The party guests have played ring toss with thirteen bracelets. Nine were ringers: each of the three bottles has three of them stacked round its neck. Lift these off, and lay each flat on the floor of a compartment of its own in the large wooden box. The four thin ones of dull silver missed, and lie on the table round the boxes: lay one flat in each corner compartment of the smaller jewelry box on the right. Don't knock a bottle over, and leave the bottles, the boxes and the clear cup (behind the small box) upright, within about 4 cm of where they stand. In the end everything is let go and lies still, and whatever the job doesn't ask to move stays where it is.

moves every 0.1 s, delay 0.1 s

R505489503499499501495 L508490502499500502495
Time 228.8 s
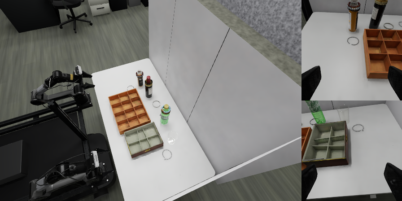C557 R451729302580551533533509406100 L398729445577557529538496408100

R510477506499497502495 L515480505499500505495
R520460512498495503492 L530467510498500507492
R527448517497494503492 L542458514498501508492
R531451519497494502492 L546464515498501507492
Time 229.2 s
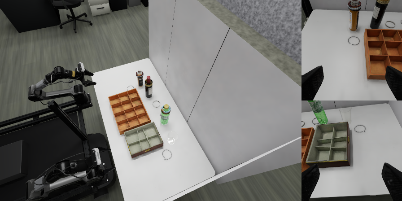C557 R454722304576555534535509407091 L403723447572563528538497408091

R531459519498494501493 L545473514498501506493
R530466520498495501495 L543480514498501506500
R522476515499496500500 L531486510499501503500
R524479516498497500500 L531490511499500503500
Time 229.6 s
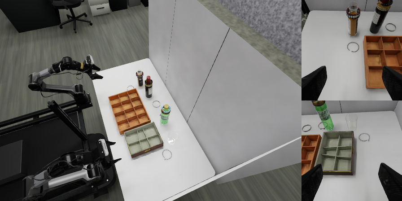C557 R463709310572559537541508409083 L417714451566571526538498407082

R527479519498496501500 L535493513499500504500
R532477523498497501500 L542493515499500504500
R526482516 L532494511
R527485517498498500500 L532497512499500502500
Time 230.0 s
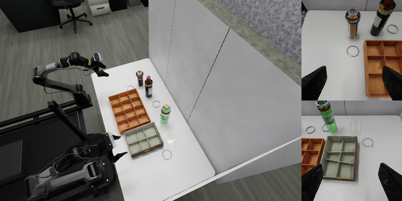C557 R470703316568562540545507411083 L427713455562575524538499407082

R530486520498497500500 L535500513499500503500
R534484525498496500500 L542502516499501504500
R526487520 L531501512
R526490522499497500500 L531504513499500502500
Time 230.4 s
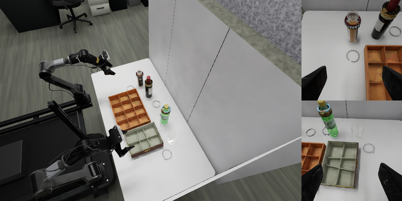C557 R479699322566564539547505412083 L438714459557579523538500407082

R528492526499496501500 L534508513498500503500
R533492531498496501500 L540510515498500503500
R525494524499497500500 L530507511
R524496525499497500500 L530510511499500501500
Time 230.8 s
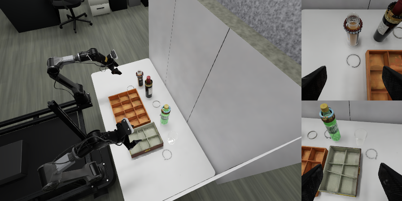C557 R488698330562567540550505414083 L448718464552582521538500407082

R527499527499497500500 L532513513499500502500
R531499532498496500500 L537517515498500503500
R525499524499497499500 L528513512
R524501524499497499500 L528514512499501501500
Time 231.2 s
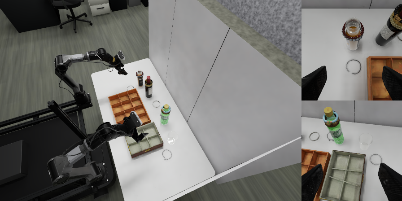C557 R496699338559570541553505416083 L458723467548585520538500407082

R526503528498497499500 L530517512499501501500
R529505533498496499500 L535521514499500502500
R522504525498497499500 L526516511
R522506525498497499500 L527511511499500500500
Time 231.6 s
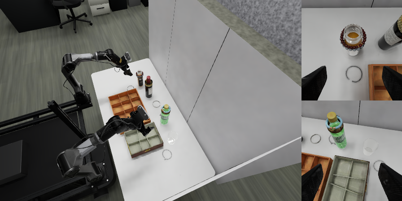C557 R503701347556571542556504417083 L467730471545587518537501407082

R523508528498497499500 L531508513
R526511533498496499500 L537509516499500500500
R520508524498497499500 L527507511
R519510524498497499500 L520505508
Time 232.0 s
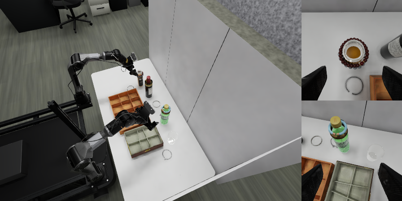C557 R510705356553573542559503419083 L477734475544588518537501407082

R521512527498497499500 L516503506
R523516533498496499500 L517503507
R518512524498497498500 L512503505
R517512524498497498500 L506502502
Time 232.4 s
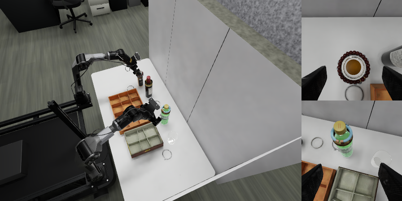C557 R515711365551575542561503421083 L483735478544588518537500407082

R519513527498497498500
R522517532498496498500
R517513524499497498500
R518510522499498498500
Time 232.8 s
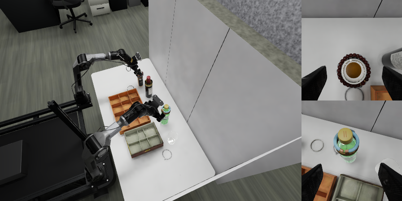C557 R521717373549577542563502423083 L484736478544588518537500407082

R520505521
R520504521500498498500
R517506517
R513506513
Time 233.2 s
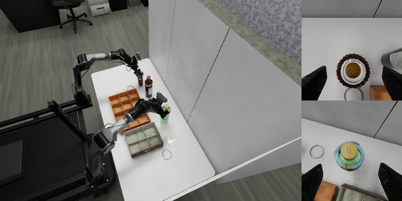C557 R527719380549576543564501424083 L484736478544588517537500407082

R508504508
R507502507
R507501507
R507501507
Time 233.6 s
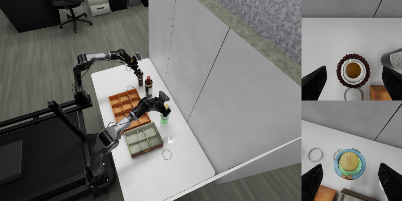C557 R530721383549576543565501424083 L484736478544588517537500407082

R506502507
R506502507
R506502507
R505501505
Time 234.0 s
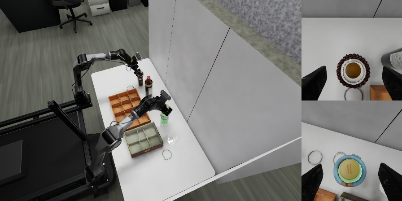C557 R532722385549576543565501424083 L484736478544588517537500407082

R502501503
R501500502
hold
hold
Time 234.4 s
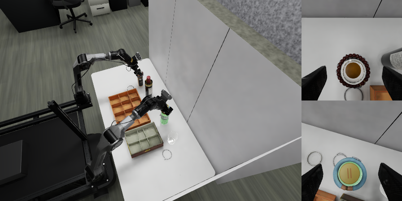C557 R533722386549576542565501424083 L484736478544588517537500407082

hold
hold
hold
hold
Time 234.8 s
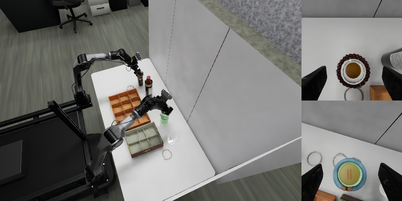C557 R533722386549576542565500424083 L484736478544588517537500407082

hold
R499507500 L501507501
R499512501 L502512502
R500515501 L502515502
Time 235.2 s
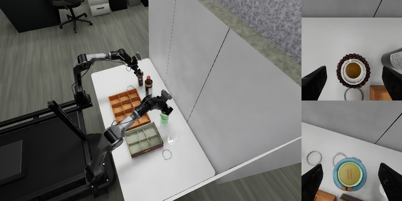C557 R533724386548577542565500424083 L484736478544588517537500407082

R500509501 L503515502
R501503501 L503512501
R501501500 L503511501
R501501500 L503510501
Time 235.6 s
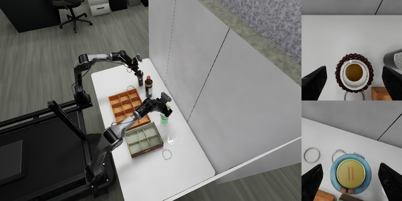C557 R533729386547578541566500425083 L484741479543588517537500407082

R500502500 L503511501
R501502500 L502511501
L502508501
R501496500 L501505501
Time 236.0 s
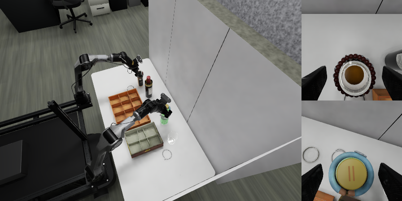C557 R533732386547578542566500425083 L485743479543588517537500407082

R501494500 L501503500
R501494500 L501502500
R501495500 L501502500
R500497499
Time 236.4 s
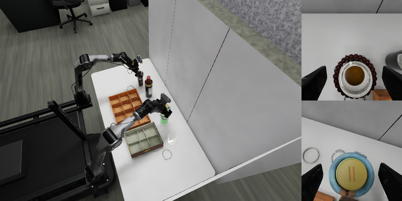C557 R533732386548577542566500425083 L485744479543588517537500407082

R500497499
R501496499 L501502500
R501496500
R501496500
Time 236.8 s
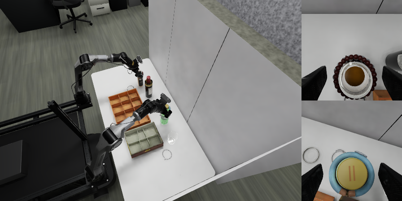C557 R532732386548577542566500425083 L485744479544588517537500407082

R501496499
R501496499
R501496499
R501496499
R501496499
R501497499
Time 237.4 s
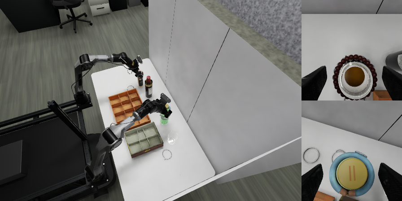C557 R532732386548577542566500425083 L485744479544588517537500407082

hold
hold
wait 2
R501500500499500500495 L500500500500500500495
R501500500499500500495 L500500500500500500495
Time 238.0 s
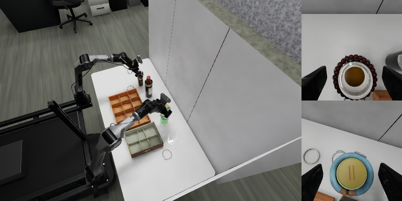C557 R533731386549576543566500425081 L485744479544588517537500407081

R501499500499500500492 L500500500500500500492
R500501500499500500492 L500500500500500500492
R500502500499500501492 L500500500500500500492
R499503500499500501492 L500500500500500500492
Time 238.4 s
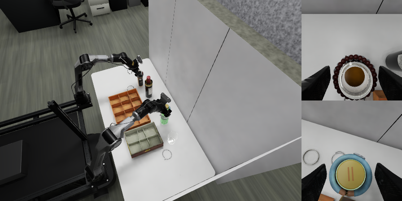C557 R533730386549576543566500425071 L485744479544588517537500407070

R499502500499500501492 L500500500500500500492
R499503500499500501492 L500500500500500500492
R499503500499500501492 L500500500500500500492
R499503500499500501492 L500500500500500500492
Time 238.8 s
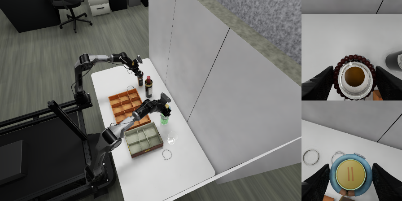C557 R533730386549576543566500424061 L485744479544588517537500407061

R499503500499500501495 L500500500500500500495
R499503500499500501495 L500500500500500500495
R499493500500500501506 L500494499500500500506
R499484500 L499488499
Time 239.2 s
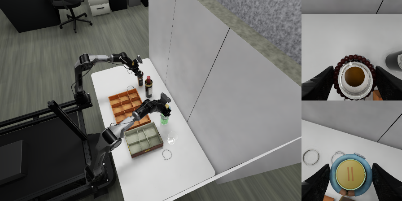C557 R533730386549576542565500424061 L485744479544588517537500407061

R500473500 L499484499
R500471500 L499481499
R499476500500499500500 L500482499
R498482500 L499476499
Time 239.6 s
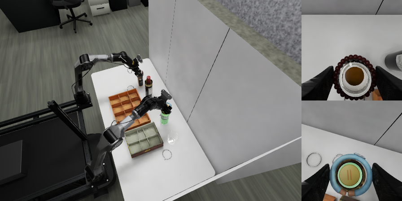C557 R534721386550575542565500424061 L485742479543588517537500407061

R498485501 L499471499
R498492501 L499472499
R498498501 L499476498
R498502502 L498480498
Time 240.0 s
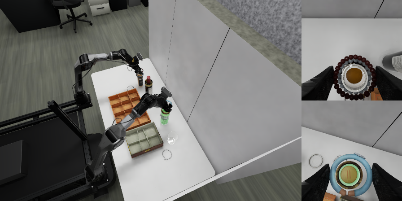C557 R533715386551575542564500424061 L486737479543588517537500407061

R499503503 L498482498
R499502503 L498482499
R499502503 L498484499
R499502502 L498487499
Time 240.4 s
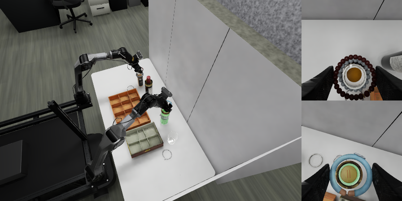C557 R534715386550575542564499424061 L486734479543589517537500407061

R499502502 L498489498
R499502503 L499490499
R499502502 L499490499
R499502502 L499489499
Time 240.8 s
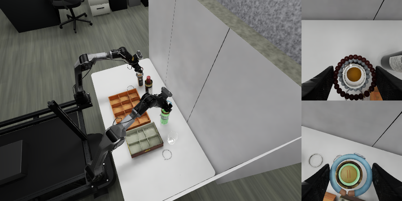C557 R534715386550575542565499424061 L486733479543589517537500407061

R499502502 L498490498
R499502502 L498491498
R499502502 L498491499
R499502502 L498491499
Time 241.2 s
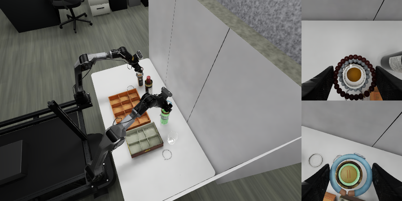C557 R534715386550575542565499424061 L486733479543588517537500407061

R499502502 L498491498
L498491498
L498491499
L498491499
L498491498
L498491499
L498491499
L498491498
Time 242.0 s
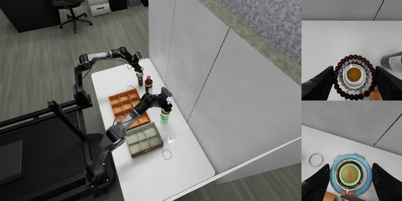C557 R533716386550576542565499424061 L486733479543588517537500407061

L498491498
L498491499
L498491499
L498491499
L498491498
L498491498
L499492499
L499493499
L499494499
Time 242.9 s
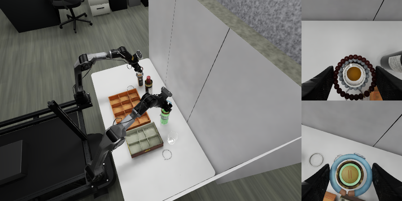C557 R533716386550576542565499424061 L485732479543588517537500407061

L499494499
R489500496500499500500 L490494492500496500500
R479500492498497501500 L480494484499492501500
R468499491497495501500 L472495475498488503500
R463494491497492501500 L470496470497487503500
R462494492497491501500 L469497469497486504500
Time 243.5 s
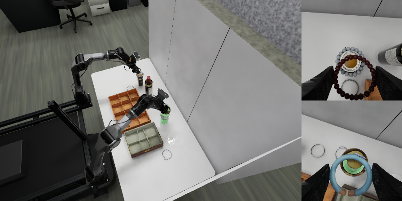C557 R526718384545579541568499427061 L479731474541589519545499411061

R463497494496490501500 L471503468497485504500
R464500497495488501500 L472507467497484505500
R465501498495488501500 L474510467498484505500
R465506498494488502500 L476517470498484505500
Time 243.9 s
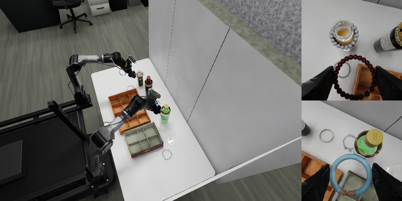C557 R513719382538583542577497436061 L471732462533592521558497419061

R464511498494488503500 L477523473498484504500
R464514498493488504500 L478527475498484504500
R466519498493490504500 L479529477498485504500
R468523498493492504500 L481529479498485503500
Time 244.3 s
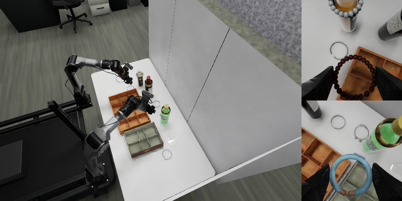C557 R502724382529587540585495448061 L463741452523594523572499430061

R469526497493494504500 L483530479498485502500
R480516498496496503500 L490520486499490501500
R484518499497497502500 L491521486499491501500
R484522499497498502500 L489526485499490502500
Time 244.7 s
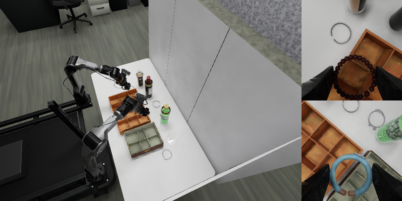C557 R492732382521591535589497455061 L457749446517596523581499442061

R481528499496498503500 L486531482499488503500
R479531500495498503500 L488527485499490503500
R480532500495499503500 L491522488499492502500
R481533500496500503500 L493517491500494502500
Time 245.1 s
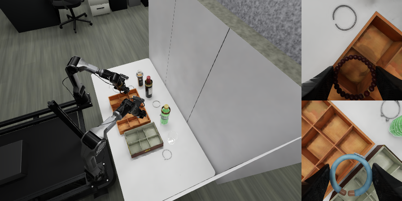C557 R485742382516594531591498459061 L453757441512597522587501452061

R484532499496500503500 L495512494500496501500
R487529499496500502500 L497507497
R490524499496500502500 L499504499
R492519499497500501500 L499503500
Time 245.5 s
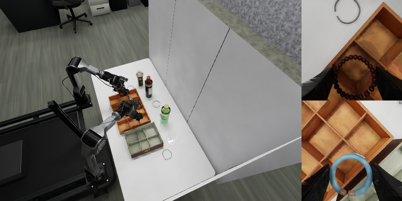C557 R478752382511596526592500460061 L452760439510597522590501456061

R494516499497500501500 L499503500
R497511499 L499503500
R498509499 L499503500
R498509498 L498503500
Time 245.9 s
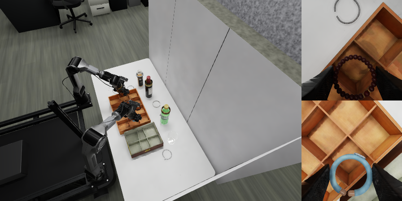C557 R476756382509597524592501461061 L452760439510597522590500456061

R497509498498501500500 L499502500
R497510498
R498509498498500500500
R499509498
